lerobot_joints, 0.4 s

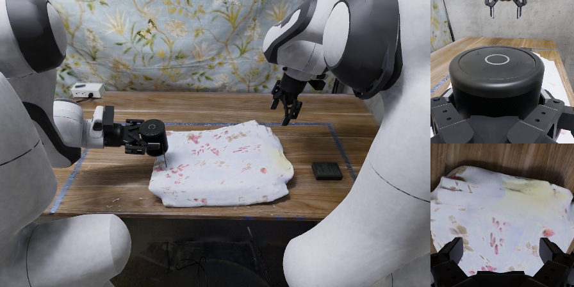R joints 8 7 -10 -123 16 127 20, 547 -227 217, -3 20 -98, -97 -24 -2, 85. L joints 15 15 6 -139 -78 98 111, 470 178 184, 22 -95 -24, -98 -22 -3, 76. Camera -180 -13 766, 73 0 -68, 1 -100 1
{"right_j1.pos": 8.3, "right_j2.pos": 6.8, "right_j3.pos": -10.0, "right_j4.pos": -122.7, "right_j5.pos": 15.5, "right_j6.pos": 126.5, "right_j7.pos": 19.6, "right_grip.pos": 100, "left_j1.pos": 14.7, "left_j2.pos": 15.3, "left_j3.pos": 5.5, "left_j4.pos": -138.5, "left_j5.pos": -78.1, "left_j6.pos": 98.0, "left_j7.pos": 110.8, "left_grip.pos": 89}

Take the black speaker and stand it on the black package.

{"right_j1.pos": 16.1, "right_j2.pos": 4.1, "right_j3.pos": -4.2, "right_j4.pos": -124.2, "right_j5.pos": 5.8, "right_j6.pos": 128.4, "right_j7.pos": 36.0, "right_grip.pos": 100, "left_j1.pos": 3.8, "left_j2.pos": 8.0, "left_j3.pos": -5.0, "left_j4.pos": -145.8, "left_j5.pos": -103.4, "left_j6.pos": 114.0, "left_j7.pos": 108.8, "left_grip.pos": 42}
